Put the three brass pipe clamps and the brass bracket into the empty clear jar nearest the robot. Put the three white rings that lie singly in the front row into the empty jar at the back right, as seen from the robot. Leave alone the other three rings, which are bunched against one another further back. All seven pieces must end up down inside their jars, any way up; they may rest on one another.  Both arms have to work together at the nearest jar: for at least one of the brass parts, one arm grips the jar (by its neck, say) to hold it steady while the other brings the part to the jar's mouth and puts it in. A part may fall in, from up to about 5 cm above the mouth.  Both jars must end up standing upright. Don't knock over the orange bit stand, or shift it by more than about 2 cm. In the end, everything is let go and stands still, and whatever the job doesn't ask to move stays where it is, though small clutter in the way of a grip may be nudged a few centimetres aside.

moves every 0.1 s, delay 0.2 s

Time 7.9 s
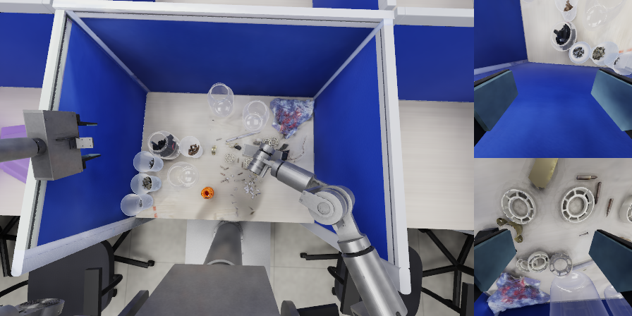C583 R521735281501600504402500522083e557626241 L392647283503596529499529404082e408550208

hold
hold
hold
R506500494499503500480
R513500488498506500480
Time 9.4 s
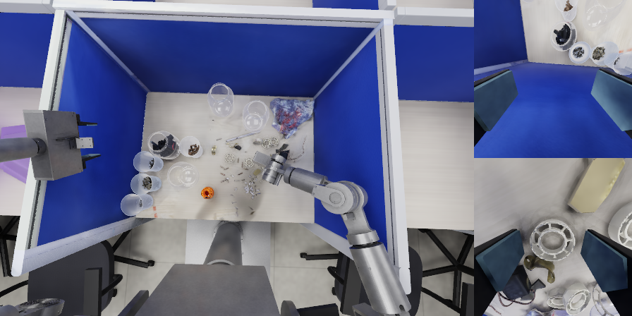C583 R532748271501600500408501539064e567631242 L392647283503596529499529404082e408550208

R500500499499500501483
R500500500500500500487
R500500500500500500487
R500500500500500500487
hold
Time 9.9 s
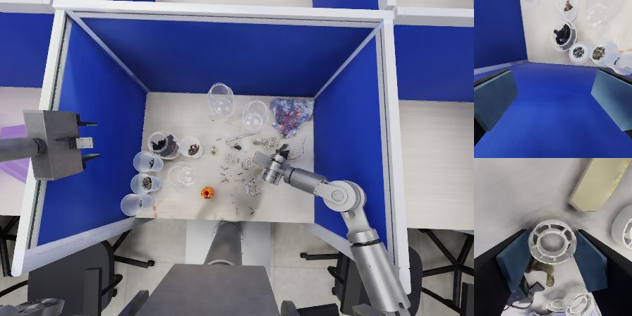C583 R532749271500600500408500539046e568633242 L392647283503596529499529404082e408550208

hold
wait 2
R500492500
R500483500
R499468505501499500490
R498456510503498500490
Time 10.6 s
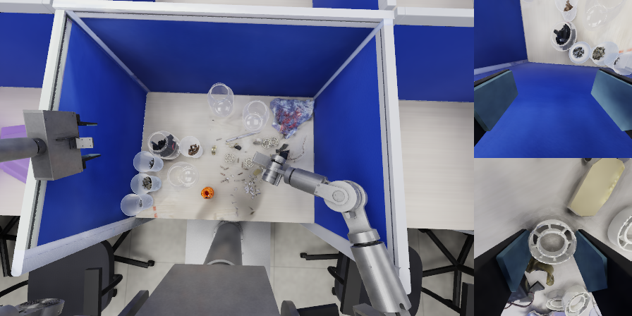C583 R532746271501600500408501539046e568629243 L392647283503596529499529404082e408550208

R494452525508496498490
R492449537512494497490e498470500
R490449540513493497490e498475499
R490450541513493497490
R488452543514493497490
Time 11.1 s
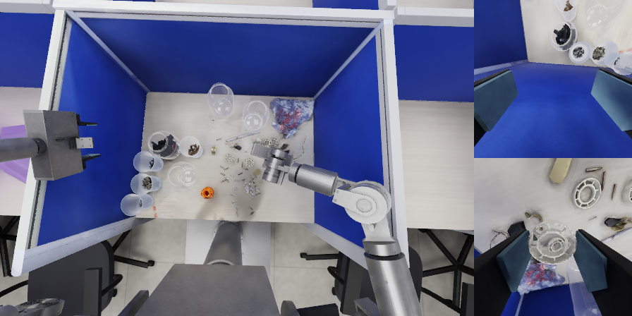C583 R529723283503599513405499532046e569615243 L392647283503596529499529404082e408550208

R488454546515493497490
R487463550515492497490
R486471554515492497490e484510498
R486485551514493497490e482524499
R487497546512494497490
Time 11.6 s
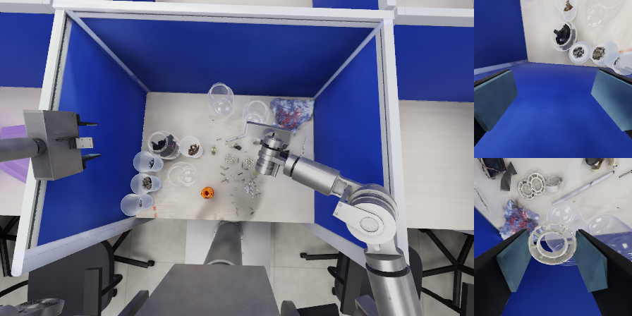C583 R523699309505591541401498517046e562607242 L392647283503596529499529404082e408550208

R490504532508496498490
R492506520505498499490
R497504509
R499502501
hold
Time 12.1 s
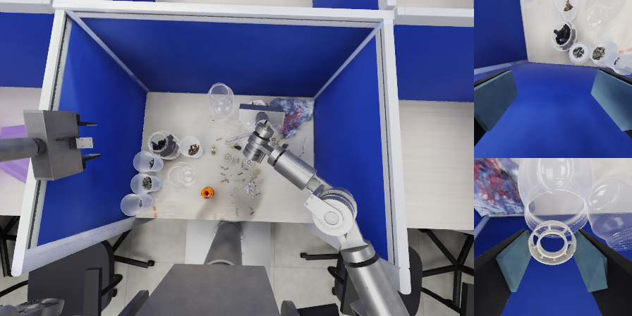C583 R518698328505583556400500509046e552618240 L392647283503596529499529404082e408550208

hold
R500500500500500500516
R500500500500500500516
R500500500500500500508
hold
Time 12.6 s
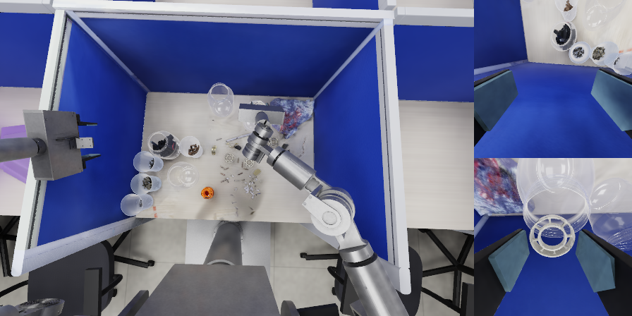C583 R518698328505583556400500509057e552619240 L392647283503596529499529404082e408550208

hold
hold
R503497493496498500474
R506493485493496499474
R512499473489493498488
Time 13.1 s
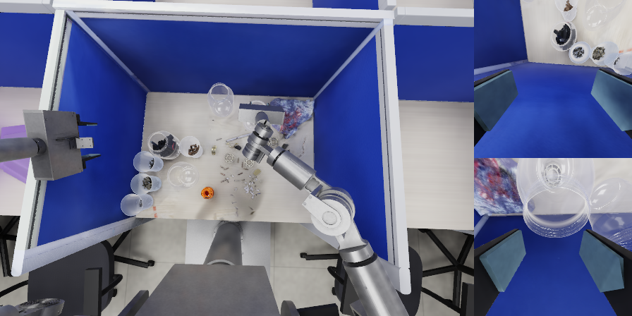C583 R518698326504585553400500507047e554617240 L392647283503596529499529404082e408550208

R517507462484489498500
R521520456482488498500
R522531452480488497500e529510505
R521538452480488497500e522521504
R518541452481489498500
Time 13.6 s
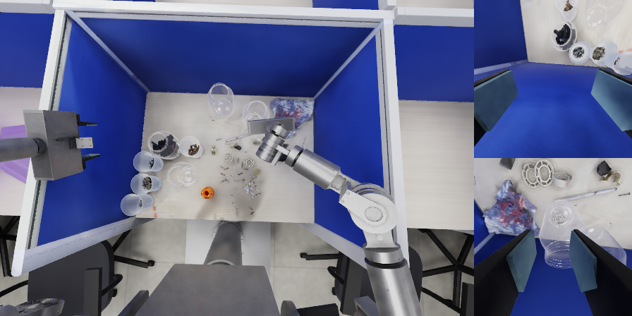C583 R527705305501596526401505486036e566613243 L392647283503596529499529404082e408550208

R521542453481489497500
R520541454481489497500
R513542466486492498500
R508544479492495499500
R504534489496498500500
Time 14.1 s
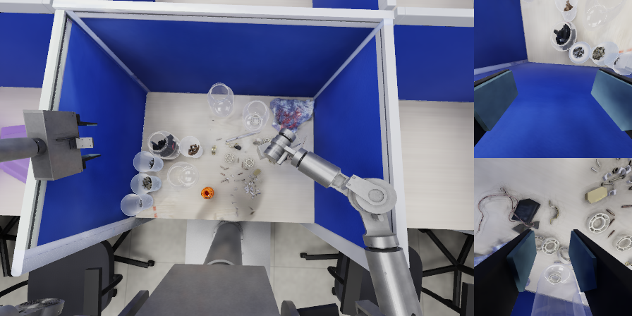C583 R537728282504600494406501465036e571626243 L392647283503596529499529404082e408550208

R501524495
R500512498
R500503499
hold
hold
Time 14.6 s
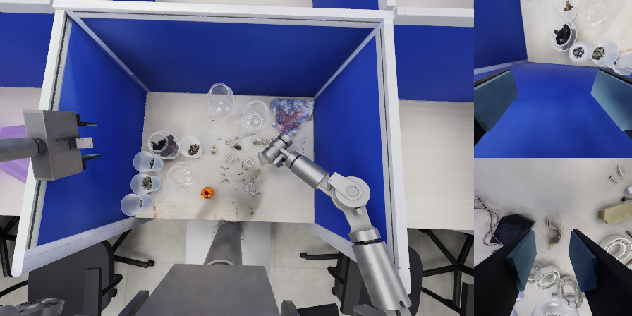C583 R538739278504599490407500464036e567637241 L392647283503596529499529404082e408550208

R499509499
R498517498
R498518497
R499517498500501500500
R500513498
R500511498
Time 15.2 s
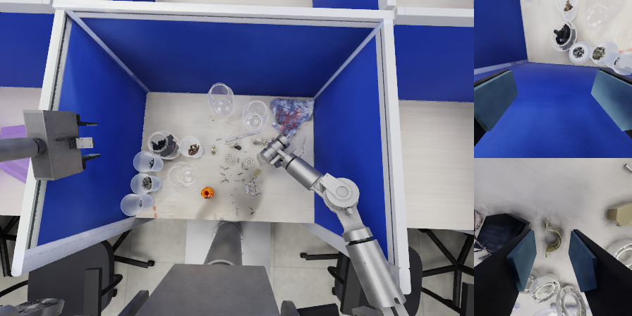C583 R538746278504599490407500464036e564641239 L392647283503596529499529404082e408550208

R500506499500500500472
R499502499500500500472
R500500500500500500487
R500500500500500500490
R501500500500500500490
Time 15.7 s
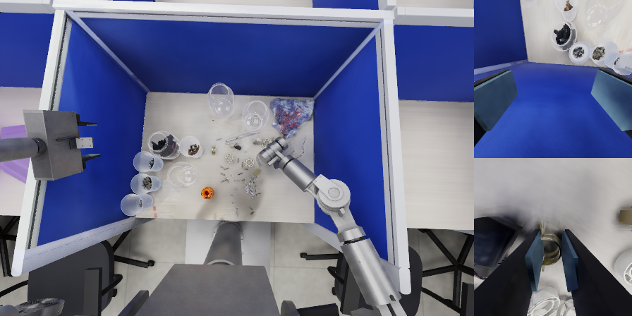C583 R538749277504599490407500464019e562644238 L392647283503596529499529404082e408550208

R501500500500500500490
hold
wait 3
R499492501
R499483502
R493470502502498501490
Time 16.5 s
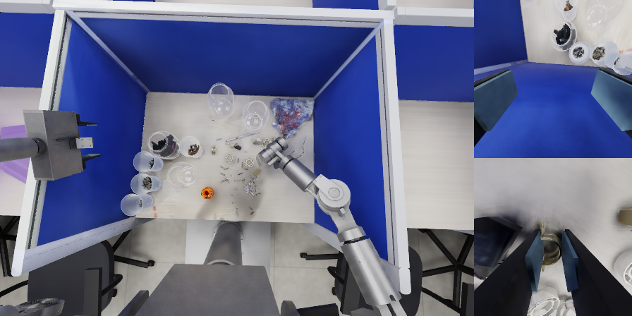C583 R537747277503599490407500464019e564641239 L392647283503596529499529404082e408550208

R486460501503497503490
R469462497506492507490
R453467493509488510490
R447469489510486511490
R447471488510486511490
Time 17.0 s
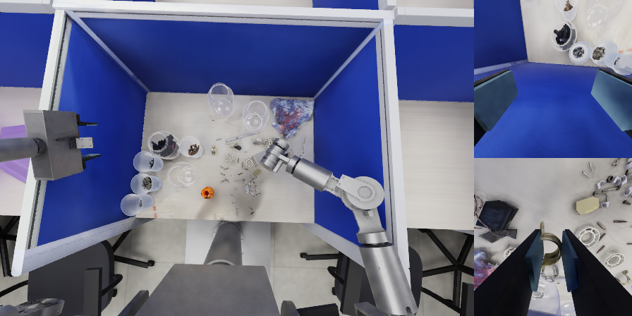C583 R526731277496600497410495456019e571629243 L392647283503596529499529404082e408550208

R447472489510487511490e498489500
R446472488510487511490e496493500
R444471488510487512490
R445471488510487511490
R445471487510486511490
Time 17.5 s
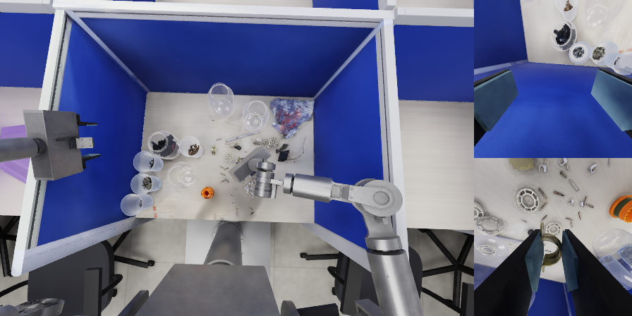C583 R497716271473596513426488433019e570620243 L392647283503596529499529404082e408550208

R445472487510486512490
R444473487510487512490
R445475487510487511490
R443480486511486512490e481520495
R440485486511486512490e478528493
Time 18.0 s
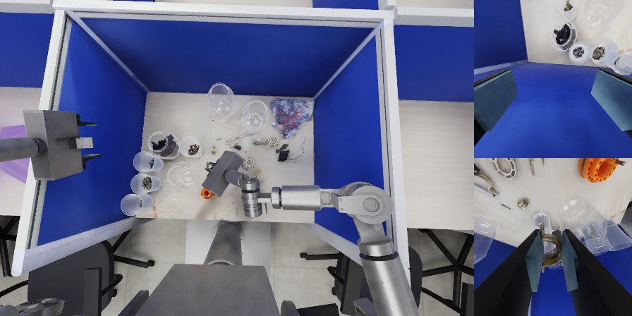C583 R466700265449583521449490415019e562619242 L392647283503596529499529404082e408550208

R447496486508488511490
R452502487508489510490
R467506491506492506490
R478507493503495504490
R489504496501497502490e495516495
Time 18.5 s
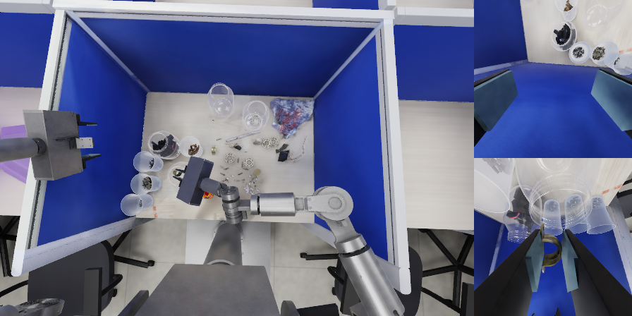C583 R436695258427566520472499404019e551631238 L392647283503596529499529404082e408550208

R498502498
hold
hold
hold
R500500500500500500516
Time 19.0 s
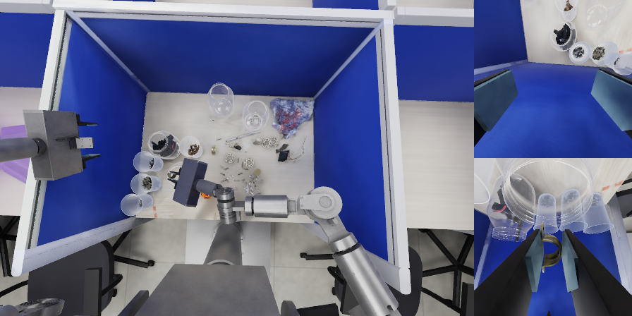C583 R433696257426564519475500403019e548635236 L392647283503596529499529404082e408550208

R500500500500500500516
R500500500500500500508
hold
hold
hold
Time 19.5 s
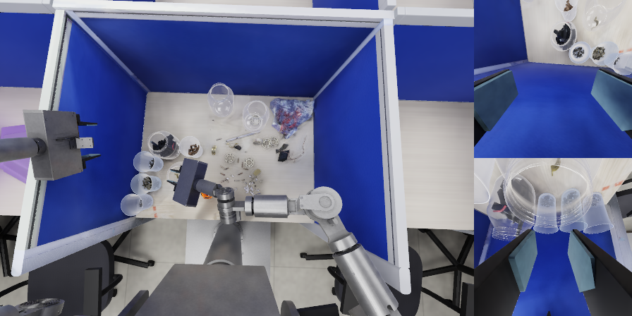C583 R433696257426564519475500403034e548635236 L392647283503596529499529404082e408550208

R509497500501498498500
R517493501501496495500
R533494503502491490500
R547497504504487486500e524468512
R557506507505485484505e528477510
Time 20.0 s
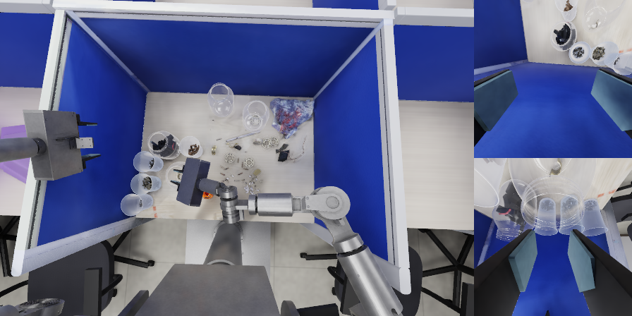C583 R439695257429569515480501402034e551630238 L392647283503596529499529404082e408550208

R561515507504483483505
R561522506503484483500
R558526505503485484500
R559528505504484483500
R559529505503484483500
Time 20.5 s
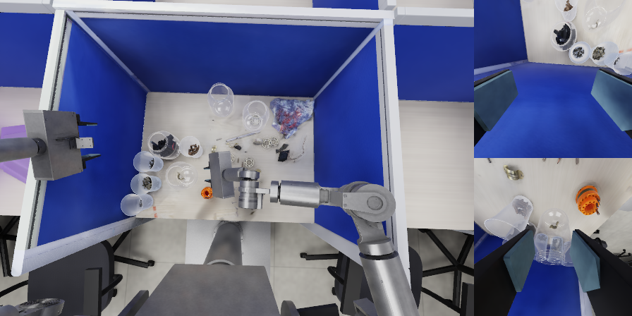C583 R474705259454589501517510402039e564619243 L392647283503596529499529404082e408550208

R558529504503484483500e512508501
R558528504504484483500
R558529504503485484500
R558530504503485484500
R543535503502488488500
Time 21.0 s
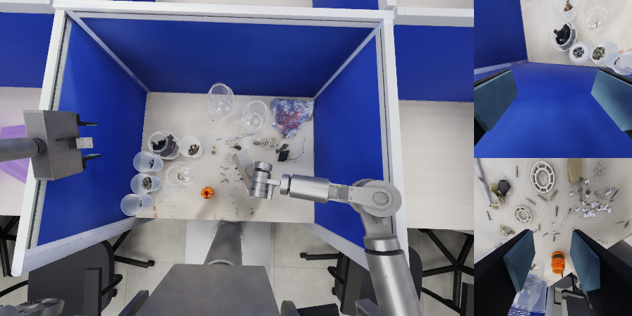C583 R506720261486599498550506413039e569623243 L392647283503596529499529404082e408550208

R528540502502492492500
R513533500501497496500
R503525497
R501513498
R501503499e502507499
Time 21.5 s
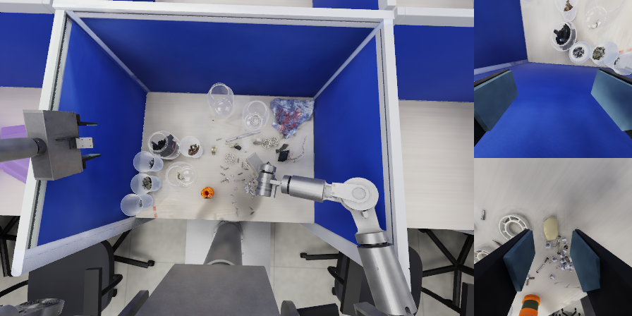C583 R520738263499600500560501420039e570630243 L392647283503596529499529404082e408550208

Re502505499
hold
hold
hold
R499503500502498497500
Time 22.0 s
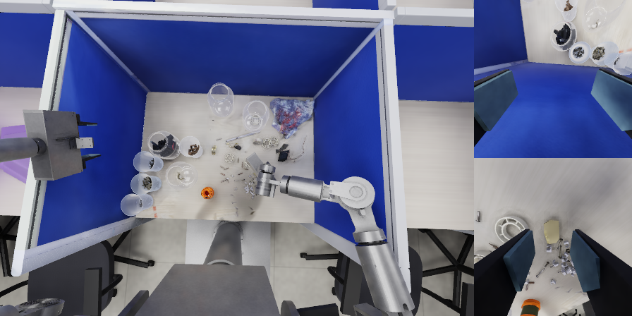C583 R521739263499600500560501420039e569633242 L392647283503596529499529404082e408550208

R499505500503496495500
R499512500504495495500
R500519501504496495500
R500516499502498497500e495520494
R499511499e501518495
R500510500
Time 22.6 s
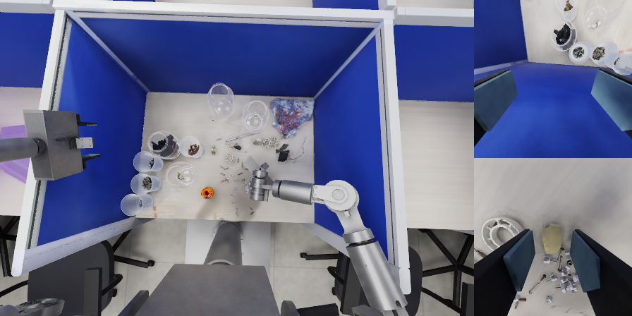C583 R520745263508599507566500425039e564637240 L392647283503596529499529404082e408550208

R501509500
R501505500500500500470
R500501500500500500470
R500500500500500500484
R500500500500500500488
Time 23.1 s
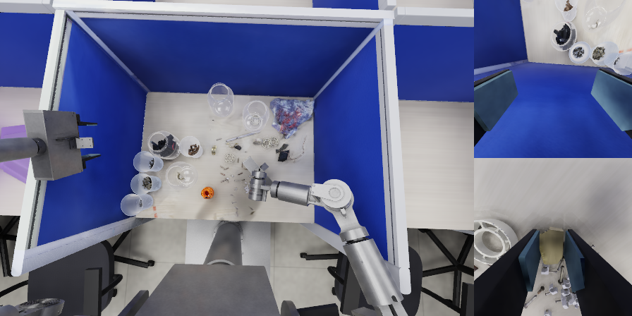C583 R521748263508599507566500424022e564642239 L392647283503596529499529404082e408550208

R500500500500500500488
R500500500500500500488
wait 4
R499491499
R498481499
R489468499499502503490
R481457498498504505490
R463457498497508511490
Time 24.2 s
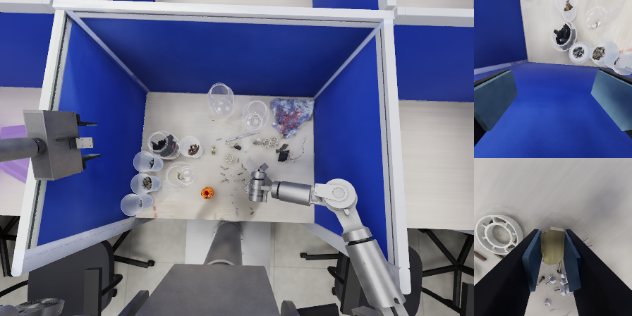C583 R519741262506600506565500424022e565638240 L392647283503596529499529404082e408550208

R448461498495512517490e501492501
R444464498493513518490e499498500
R444465497493513518490
R444464497494513518490
R443463497493513519490
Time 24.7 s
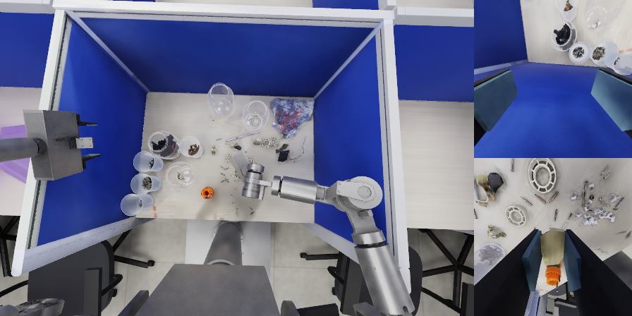C583 R493720260478597497546508412022e565631242 L392647283503596529499529404082e408550208

R443464497493512518490
R443464497493513518490
R441468497493514519490
R440473496493514519490
R443484495493512518490
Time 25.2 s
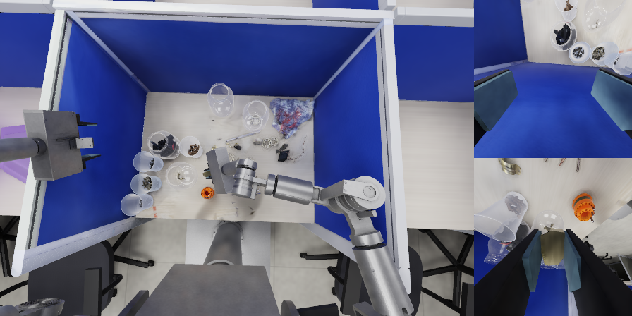C583 R461700259444582496519508402022e559632240 L392647283503596529499529404082e408550208

R448495496494511516490
R462503496495509512490
R475507496497505507490
R489505498498502503490
R498502498e499506497
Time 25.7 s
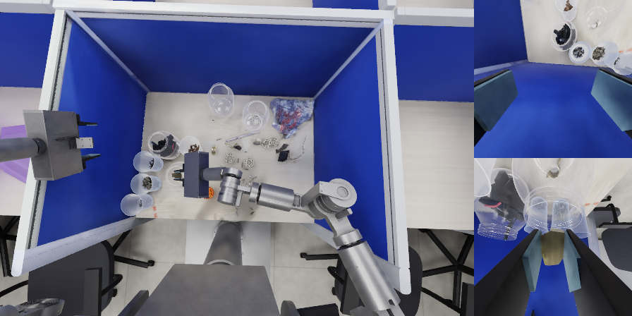C583 R437697259424565502499501400022e551640236 L392647283503596529499529404082e408550208

hold
hold
hold
hold
R500500500500500500516
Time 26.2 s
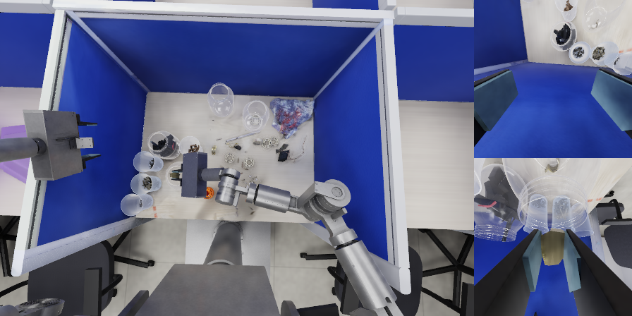C583 R436697258423564501498500400022e550643235 L392647283503596529499529404082e408550208

R500500500500500500516
R500500500500500500508
hold
hold
hold
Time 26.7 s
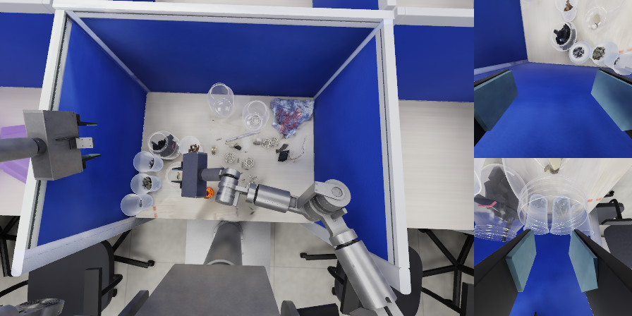C583 R436697258423564501498500400037e550642235 L392647283503596529499529404082e408550208

R506496505501502499500
R512493509501503497500
R523497518501506494500
R532501526502508492500
R539511530503509491500
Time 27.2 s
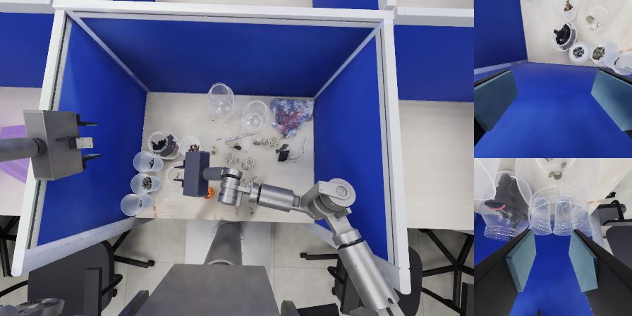C583 R441696262427568505493500400037e554640237 L392647283503596529499529404082e408550208

R544520534503511490500
R545527534502511490505
R543530532502511490505
R542532532502511490500
R542532531502511490500
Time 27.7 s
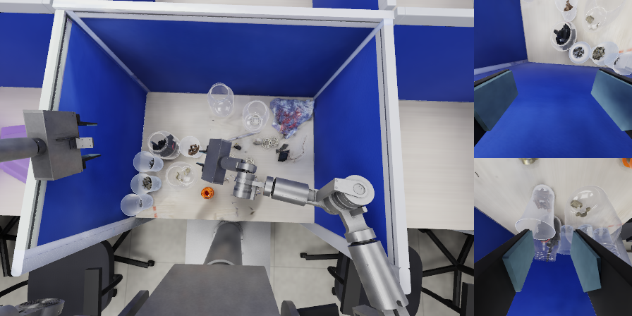C583 R464707279443579522475508404042e562638239 L392647283503596529499529404082e408550208

R542533530502511490500
R540534530502510491500
R529538521501507493500
R517540511501504496500
R507531504
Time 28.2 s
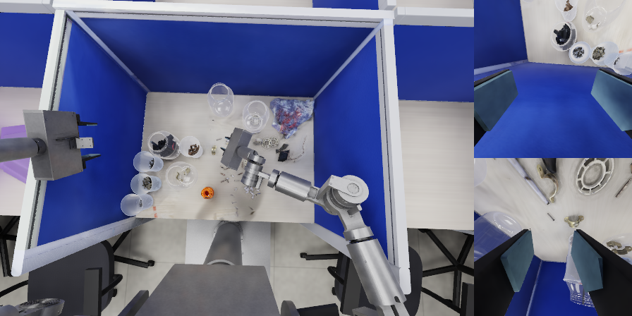C583 R486726296463587534459518411042e563643238 L392647283503596529499529404082e408550208

R502522500
R499511499
R499502499
hold
hold
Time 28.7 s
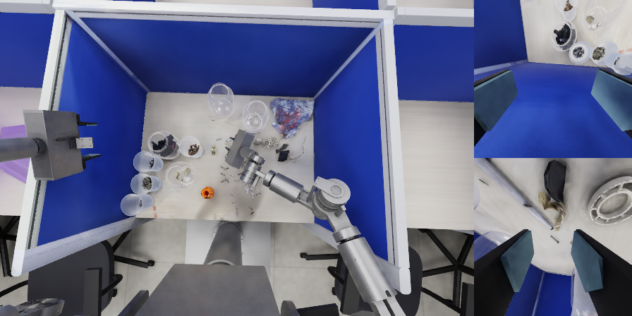C583 R488736296465587535458518411042e559650235 L392647283503596529499529404082e408550208

hold
R501502501499499503500
R501504501498498507500
R503511501498497510500
R503519500498496512500
R503518500498498507500
R502515500499500503500
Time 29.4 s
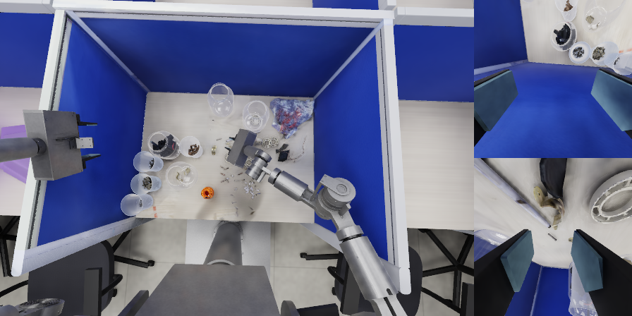C583 R487739297453583531461512409042e562652234 L392647283503596529499529404082e408550208

R500512500
R499510499
R499505499499500500467
R499501499500500500467
R499500500500501501482
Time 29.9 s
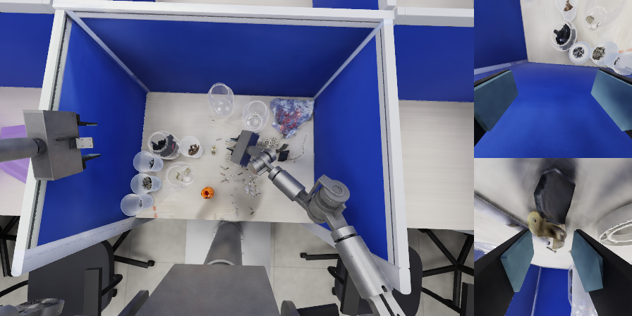C583 R489746297449581529461508408027e558656231 L392647283503596529499529404082e408550208

R500500500500500500489
R500500500500500500489
R500500500500500500489
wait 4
Re496487506
Re490475510
R501499502e489481507
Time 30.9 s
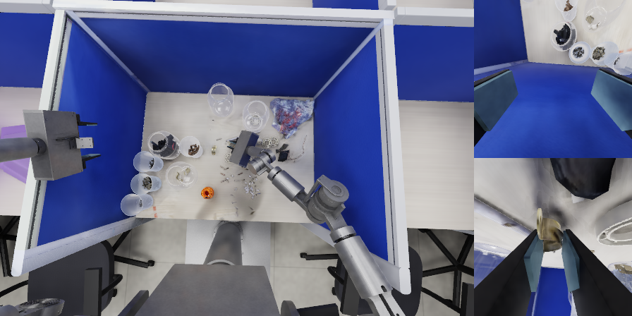C583 R488746296448580529461508408020e557656231 L392647283503596529499529404082e408550208

R498495505
R500496506
R500496506
R500495506
R500496506
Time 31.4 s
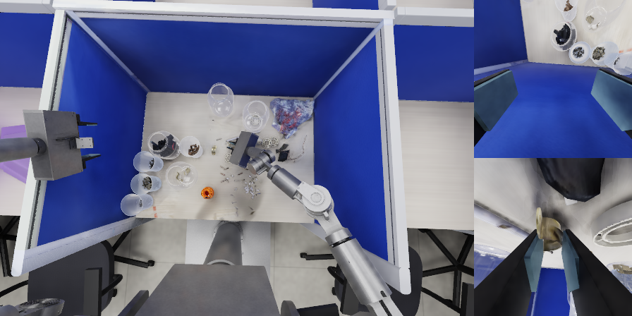C583 R488746296448581529461508408020e555650234 L392647283503596529499529404082e408550208

R500496507
R500496506
R500496506
R500496506
R499496506
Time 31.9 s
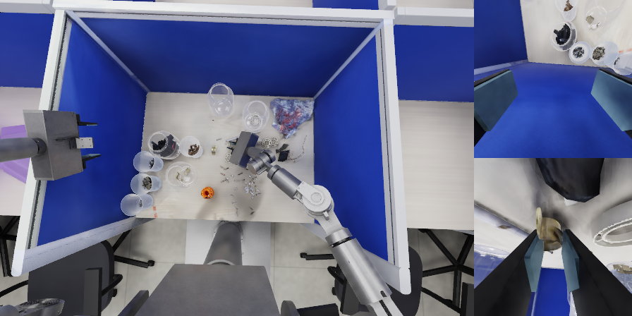C583 R488746296448581528461508408020e555650234 L392647283503596529499529404082e408550208

R500496506
R500495506
R500496507
R500496506
R499495506
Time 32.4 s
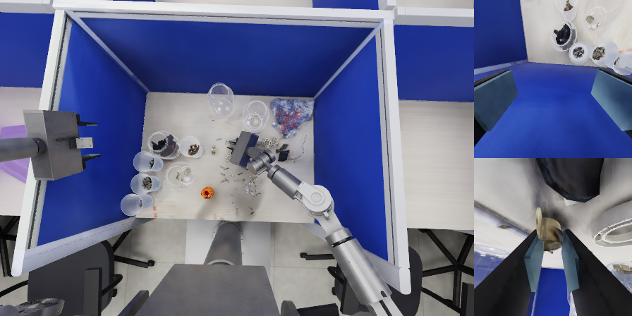C583 R488746296448581528461507408020e555649234 L392647283503596529499529404082e408550208

R500496506
R500496506
R500487506
R500479506
R496465506
R492455504502500502490
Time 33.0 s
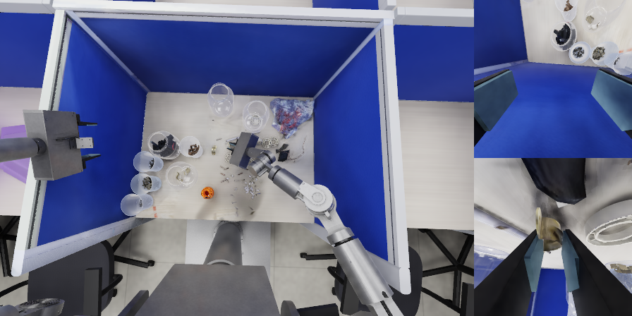C583 R488744295448581528461507408020e557645236 L392647283503596529499529404082e408550208

R478451498503499504490e504460511
R466450495503499505490
R460451491502498506490
R459454489502499506490
R457455488502499506490
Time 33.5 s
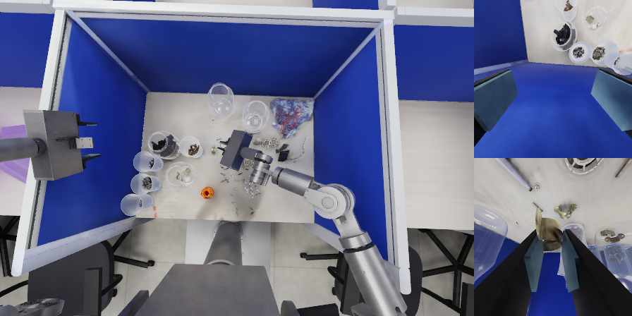C583 R474720290442576528462505408020e558628241 L392647283503596529499529404082e408550208

R458456487501498506490e491487497
R458460481501498507490e496497498
R457465475501499508490
R459477466501499507490
R459484458501498507490
